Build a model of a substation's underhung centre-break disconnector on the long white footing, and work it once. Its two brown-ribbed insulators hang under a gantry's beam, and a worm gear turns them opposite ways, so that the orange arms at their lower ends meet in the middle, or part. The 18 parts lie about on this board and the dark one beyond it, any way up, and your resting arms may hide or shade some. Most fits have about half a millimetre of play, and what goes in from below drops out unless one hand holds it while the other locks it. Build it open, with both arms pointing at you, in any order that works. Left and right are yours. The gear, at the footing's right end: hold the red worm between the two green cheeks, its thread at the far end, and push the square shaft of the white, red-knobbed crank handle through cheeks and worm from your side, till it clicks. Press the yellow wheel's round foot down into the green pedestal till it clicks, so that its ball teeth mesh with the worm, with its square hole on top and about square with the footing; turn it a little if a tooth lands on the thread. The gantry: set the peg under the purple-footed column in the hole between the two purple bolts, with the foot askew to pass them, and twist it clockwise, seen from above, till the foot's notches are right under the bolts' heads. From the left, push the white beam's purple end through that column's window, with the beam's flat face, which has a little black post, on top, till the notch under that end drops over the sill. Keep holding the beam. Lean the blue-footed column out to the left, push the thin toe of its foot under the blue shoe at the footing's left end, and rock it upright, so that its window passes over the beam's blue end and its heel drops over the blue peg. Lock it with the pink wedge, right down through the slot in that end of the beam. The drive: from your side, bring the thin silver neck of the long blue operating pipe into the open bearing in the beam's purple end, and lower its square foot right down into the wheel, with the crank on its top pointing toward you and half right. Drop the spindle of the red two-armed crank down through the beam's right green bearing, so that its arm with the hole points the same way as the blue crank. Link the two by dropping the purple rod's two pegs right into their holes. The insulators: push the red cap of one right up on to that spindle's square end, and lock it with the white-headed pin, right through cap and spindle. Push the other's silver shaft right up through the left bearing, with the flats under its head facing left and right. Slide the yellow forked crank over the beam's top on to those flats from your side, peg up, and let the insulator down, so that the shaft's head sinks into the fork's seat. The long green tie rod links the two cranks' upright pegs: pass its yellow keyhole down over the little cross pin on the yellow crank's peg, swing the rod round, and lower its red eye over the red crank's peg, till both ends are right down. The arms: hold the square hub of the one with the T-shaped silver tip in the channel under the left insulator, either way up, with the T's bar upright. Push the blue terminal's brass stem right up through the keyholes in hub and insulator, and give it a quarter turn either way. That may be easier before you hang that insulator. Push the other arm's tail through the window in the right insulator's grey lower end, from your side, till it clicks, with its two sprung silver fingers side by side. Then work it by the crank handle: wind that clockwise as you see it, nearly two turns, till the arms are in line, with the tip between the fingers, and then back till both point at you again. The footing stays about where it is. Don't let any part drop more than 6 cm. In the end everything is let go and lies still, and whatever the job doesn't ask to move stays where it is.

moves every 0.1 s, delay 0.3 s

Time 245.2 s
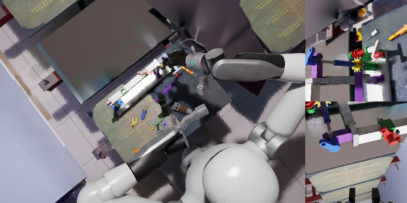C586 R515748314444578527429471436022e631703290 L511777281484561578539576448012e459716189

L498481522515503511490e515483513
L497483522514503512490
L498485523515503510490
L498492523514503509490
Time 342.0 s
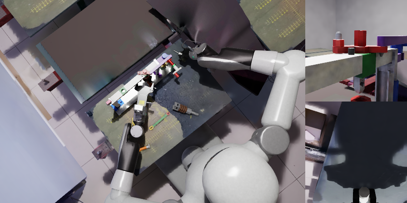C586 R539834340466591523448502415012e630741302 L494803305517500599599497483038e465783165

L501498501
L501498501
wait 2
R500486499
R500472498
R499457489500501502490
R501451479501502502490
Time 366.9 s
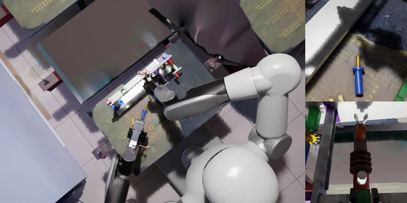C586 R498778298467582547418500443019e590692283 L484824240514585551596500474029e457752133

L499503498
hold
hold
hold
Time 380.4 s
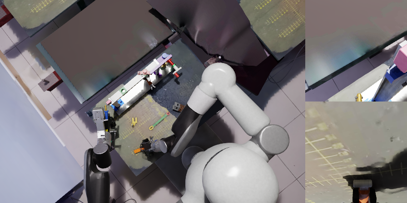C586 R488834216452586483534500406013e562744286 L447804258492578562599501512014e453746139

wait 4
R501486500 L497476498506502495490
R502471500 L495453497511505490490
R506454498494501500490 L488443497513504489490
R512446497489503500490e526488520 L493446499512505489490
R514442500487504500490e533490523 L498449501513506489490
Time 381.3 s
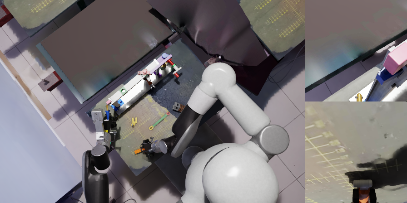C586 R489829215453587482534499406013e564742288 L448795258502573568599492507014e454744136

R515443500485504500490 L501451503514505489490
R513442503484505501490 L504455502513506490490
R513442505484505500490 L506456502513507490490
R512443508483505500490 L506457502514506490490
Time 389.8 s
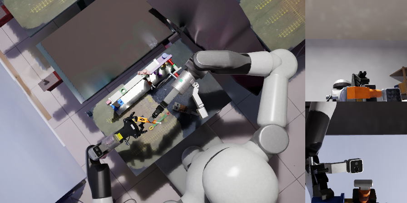C586 R499731251435500424499400500013e620744304 L493743253572450549556500417014e456762144

R500506499501500499514
R500505500500500499509
R500505500500500499507
R500505500
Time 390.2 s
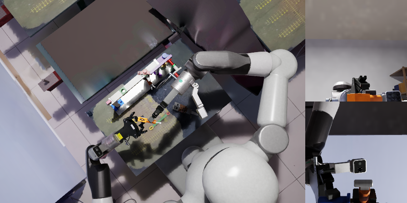C586 R499733251435502424498400499014e620745304 L493743253572450549556500417014e456762144

R500503500
hold
hold
hold
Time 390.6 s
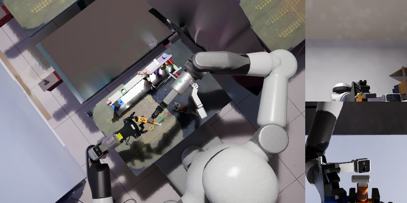C586 R499735251435502424497400499022e620745304 L493743252572450549556500417014e456762144

R500500500500500500508
R500500500500500500508
R500500500500500500506
hold
hold
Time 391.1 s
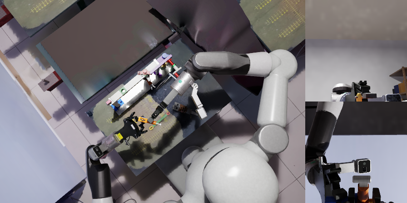C586 R499735251435502424497400499028e620745304 L493743252572450549556500417014e456762144

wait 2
R508500509
R515500517
R518505522503500498513
R519511520505499496513
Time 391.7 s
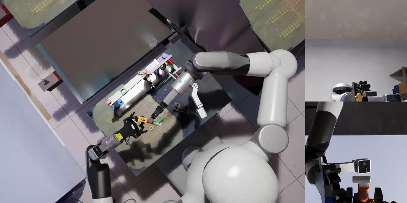C586 R501735251435502424498400499029e622745304 L493743253572450549556500417014e456762144

R516521514510498494509
R513530508514497491500
R507517503509498495500
R507516503509498495500
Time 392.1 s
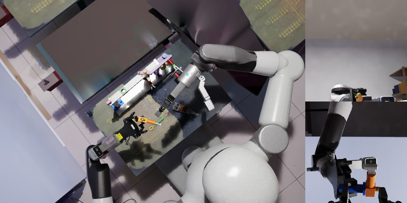C586 R508741258437512423492401491042e626743303 L493743253572450549556500417014e456762144

R512528504514497492500
R508517503509498495500e499500500
R508517502509498495500e498501500
R511527502513496492500
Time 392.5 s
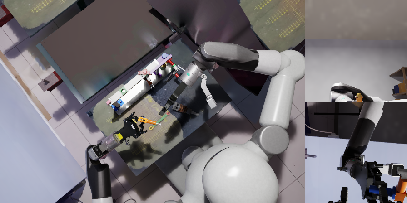C586 R512752260443532424482405474042e627741303 L493743253572450549556500417014e456762144

R507518501508497494500
R507516501509497494500
R512528503514496492500
R508517500509497495500
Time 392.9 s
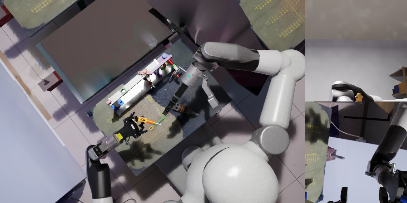C586 R516760261449547428475412461042e627740303 L493743253572450549556500417014e456762144

R508518501509497494500
R511527503513496492500
R507517500509497495500e494502501
R507518501509497494500e494503501
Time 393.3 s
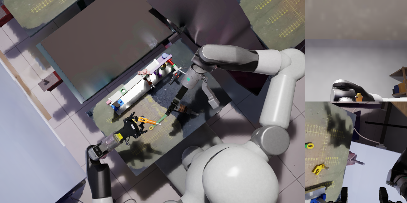C586 R520770262458562434468422446042e625738303 L493743253572450549556500417014e456762144

R511528502512496492500
R507519499508497494500
R508518500509497494500
R511527503514496492500
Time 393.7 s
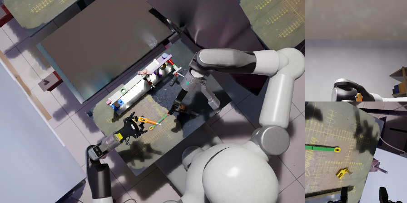C586 R524781263468576444463436433042e623737304 L493743253572450549556500417014e456762144

R507518501509497495500
R508518500509497494500
R511527504513496491500e487486500
R508518500509496494500e490484500
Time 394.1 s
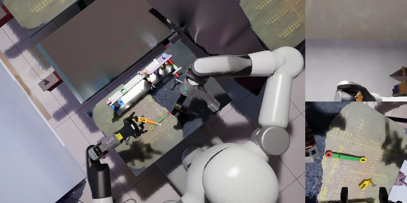C586 R528789264477586454461449424042e620736304 L493743253572450549556500417014e456762144

R508518502510497495500
R511527505514497492500
R508518500508497494500e486486499
R507516500507497495500e485482498
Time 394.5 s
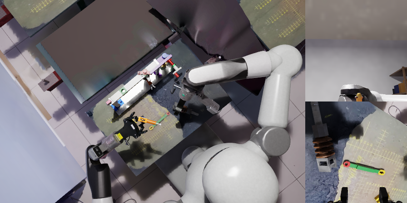C586 R531799266488594467460465415042e615732304 L493743253572450549556500417014e456762144

R508518505511497494500
R508519502510496494500
R504511500506497497500
R504509500504498497500e487483496
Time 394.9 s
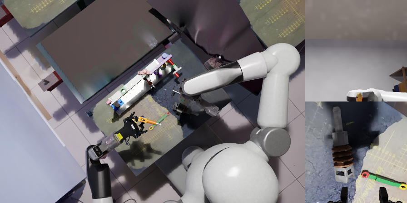C586 R536808267498598480461481410042e610728304 L493743253572450549556500417014e456762144

R505510501505499496500e485479494
R504508504507499497500
R502507502505498498500
R502506501503498498500
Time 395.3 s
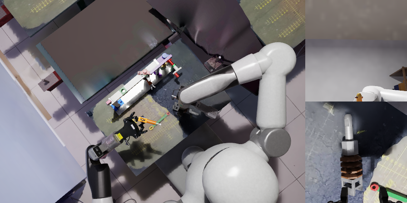C586 R538813267504599488462490408042e605725303 L493743253572450549556500417014e456762144

R503507501503499498500e488486494
R503507501504499497500e487484493
R502504504505499498500
R501503502
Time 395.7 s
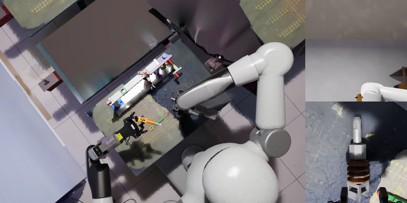C586 R539816267507599492464495407042e601722302 L493743253572450549556500417014e456762144

Re496493497
Re496493497
R499498501
R499499500
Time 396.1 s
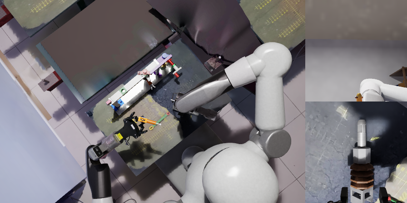C586 R540818267509599495464499407042e598719300 L493743253572450549556500417014e456762144

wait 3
R510494497
R520489493
R517506495
R510524497
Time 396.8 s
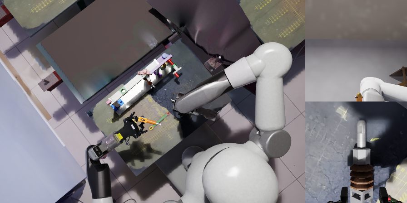C586 R541817267509600496465500406042e599718300 L493743253572450549556500417014e456762144

R509529495e494514504
R508522496e495510502
R505518498
R503516498
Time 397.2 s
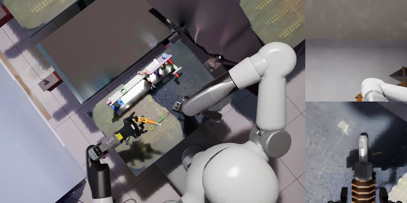C586 R546823265508600497464500407042e601719301 L493743253572450549556500417014e456762144

R503514498
R502511499
R501509499
R501508499
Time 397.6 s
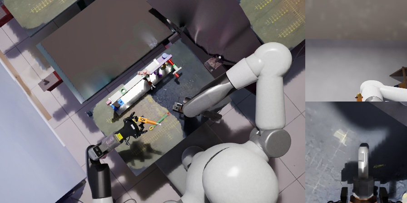C586 R547829265508600497465500407042e600723302 L493743253572450549556500417014e456762144

R501508499
R501508500
R501507500
R501505500
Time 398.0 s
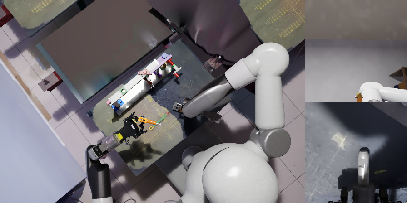C586 R548832264509600497464500407042e599725302 L493743253572450549556500417014e456762144

R500503499e501507502
R500501500500500500460e501507501
R499501500500500500460
R500500500500500500471
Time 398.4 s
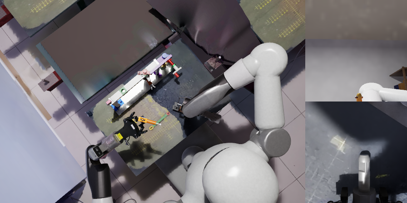C586 R548834264509600497465500406042e599726303 L493743253572450549556500417014e456762144

R500500500500500500474
R500500500500500500474
R499500500500500500474
hold
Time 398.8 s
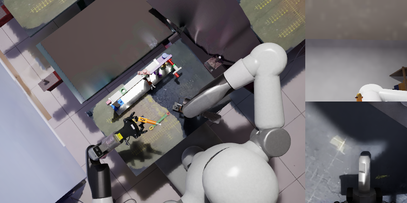C586 R548834264509600497465500406028e600726303 L493743253572450549556500417014e456761141

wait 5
R500486500 L502501494500492500490
R500471500 L503502488500484500490
R494463502497503501490 L504504484499485499490
R491462502494505501490 L504505486499488499490
R489462503494506501490 L503504489499489500490
R492476504497504501490 L502503493499493500490
R491476504496504502490 L502503493499493500490
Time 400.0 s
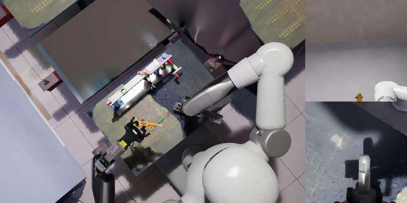C586 R548822263510599490461495408028e603721302 L494743248560449562572501431014e458757132

R492469500493506500490 L502504492499489500490
R488463503493507501490 L503505490499488499490
R491476504496504501490 L503504493499493499490
R491476503495505501490 L505512498499493499490
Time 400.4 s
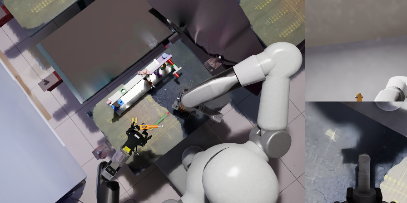C586 R545810263510598481455487412028e606716300 L494744245551450570581501442014e460752126

R490469500492507500490e504482492 L506519502500489500490
R487466503492508501490e504480491 L508522503499488499490
R487466503491509501490 L508525504500488498490
R487465502490509500490 L509528505500487498490
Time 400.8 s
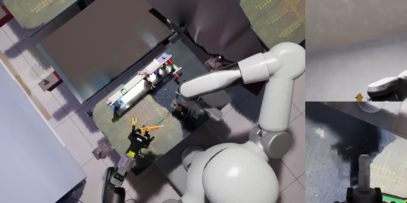C586 R541799262508595469448478418028e609711298 L495748245540450577589502454014e461751123

R488471503492508500490 L508526506499489498490
R488471502492508501490 L508526505499488498490
R487468501489509500490 L509530507500485499490e515540502
R489474502492508500490 L508525505500489498490e517537500
